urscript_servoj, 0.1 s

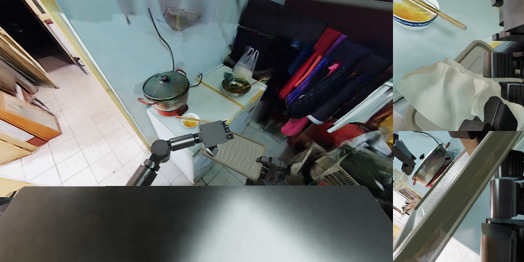R joints -138 90 -140 133 -67 -73 -25, 308 -304 53, 69 72 8, -14 1 99, 0, tips -60 -81 123, -59 -90 114, -31 -88 83, -6 -89 63. L joints -92 -110 -65 82 -63 -44 -72, 375 -103 136, 21 5 -98, 68 -73 11, 0, tips -57 104 98, -59 121 117, -25 114 107, -11 105 32. Torso joints 125. Base. Camera 60 -3 677, 57 0 -82, 0 -100 0
servoj([-2.4133, 1.5747, -2.4480, 2.3270, -1.1608, -1.2680, -0.4367]) # right
rq_move(255) # right
set_thumb([-0.060, -0.081, 0.123]) # right
set_index([-0.059, -0.090, 0.114]) # right
set_middle([-0.031, -0.088, 0.083]) # right
set_ring([-0.006, -0.089, 0.063]) # right
servoj([-1.6130, -1.9149, -1.1339, 1.4322, -1.0970, -0.7755, -1.2588]) # left
rq_move(255) # left
set_thumb([-0.057, 0.104, 0.098]) # left
set_index([-0.059, 0.121, 0.117]) # left
set_middle([-0.025, 0.114, 0.107]) # left
set_ring([-0.011, 0.105, 0.032]) # left
set_torso([0.125])
set_base([0.000, 0.000, 0.0000])

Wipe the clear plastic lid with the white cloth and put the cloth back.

servoj([-2.2896, 1.5747, -2.3494, 2.3092, -1.0279, -1.3091, -0.4568]) # right
set_index([-0.059, -0.091, 0.114]) # right
set_ring([-0.006, -0.090, 0.063]) # right
servoj([-1.6459, -1.8462, -1.1956, 1.4408, -1.1916, -0.8524, -1.2411]) # left
set_thumb([-0.058, 0.105, 0.097]) # left
set_index([-0.059, 0.121, 0.118]) # left
set_base([0.000, 0.000, 0.0002])
